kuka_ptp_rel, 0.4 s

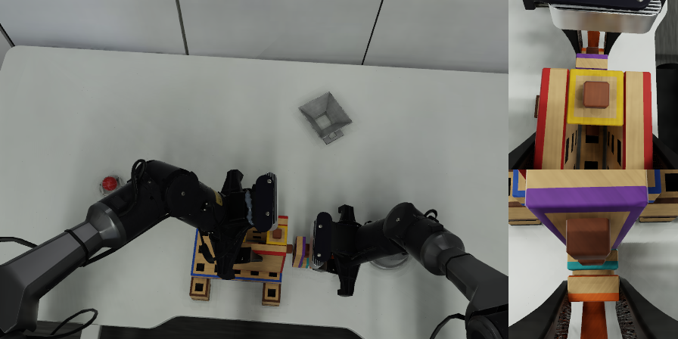R joints 18 103 -46 47 39 -110, 255 -113 53, -2 49 -87, 100 1 -2, 31. L joints -38 96 -70 -29 52 66, 250 4 175, 1 -50 -86, -100 -2 0, 63. Camera 28 -14 943, 40 4 -92, 9 -100 0

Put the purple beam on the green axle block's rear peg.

R: PTP_REL {A1 0.46, A2 -0.06, A3 0.00, A4 -0.08, A5 0.03, A6 0.13}
R: GRIP(0.0)
L: GRIP(22.7)
